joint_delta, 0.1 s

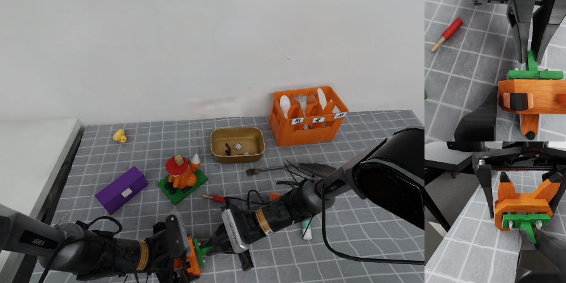R joints 39 129 -49 -77 -57 14, 186 64 41, -26 85 -47, 96 29 1, 10. L joints -21 98 -11 57 -33 -12, 170 116 36, 18 -58 -80, -96 -29 -1, 82. Camera 11 42 616, 66 2 -75, -1 -100 -3

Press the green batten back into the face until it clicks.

R509495499504510503490 L500500500500500500459
